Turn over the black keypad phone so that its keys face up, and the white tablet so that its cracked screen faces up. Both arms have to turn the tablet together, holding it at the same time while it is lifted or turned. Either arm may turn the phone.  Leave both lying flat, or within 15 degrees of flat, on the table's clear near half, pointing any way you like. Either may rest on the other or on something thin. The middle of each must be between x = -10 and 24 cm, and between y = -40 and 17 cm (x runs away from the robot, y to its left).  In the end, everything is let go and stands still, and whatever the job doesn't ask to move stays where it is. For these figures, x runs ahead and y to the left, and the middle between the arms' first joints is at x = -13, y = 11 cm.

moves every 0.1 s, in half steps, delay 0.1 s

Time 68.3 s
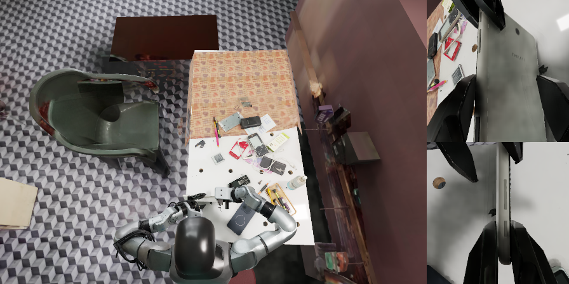C567 R502758289437578499504505600008e564711258 L490760287576553536494562422053e414730249

L490486517465494499500e506500517
L492484518467494500500
L496482517483494498500
L497480519485494498500
L497478519481496497500
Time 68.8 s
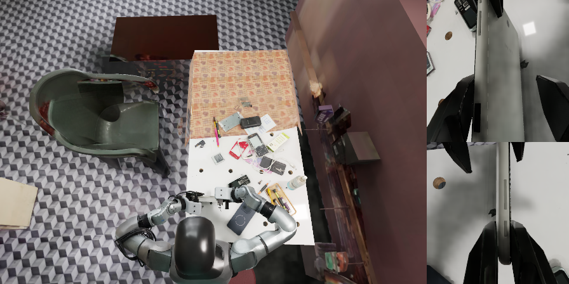C567 R502758289437578499504505600008e564711258 L488762286574564521493538408053e415729252

L499478521484496496500
L499478521484494496500
L499478521481494497500
L500478523487494497500
L500480523485494498500
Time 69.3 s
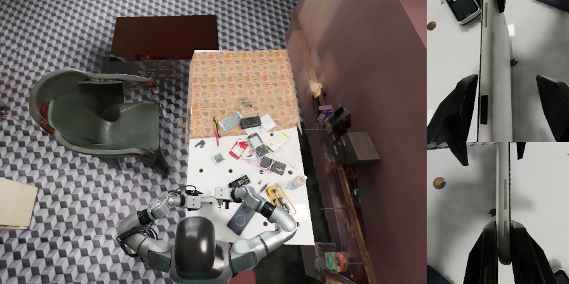C567 R502758289437578499504505600008e564711258 L486761286573568507494517402053e417728255

L500480523481496497500
L500478525486496495500
L498480523485494498500
L500480523481494499500
L502480522485494498500
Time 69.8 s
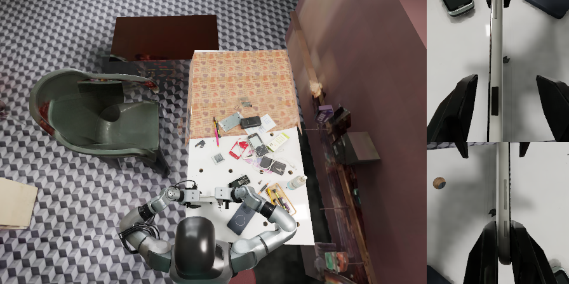C567 R502758289437578499504505600008e564711258 L485761287573568494495497400053e419728258

L501484520495496497500
L503484520505496497500
L507482521511496495500
L509482520511496495500
L509482520511498495500
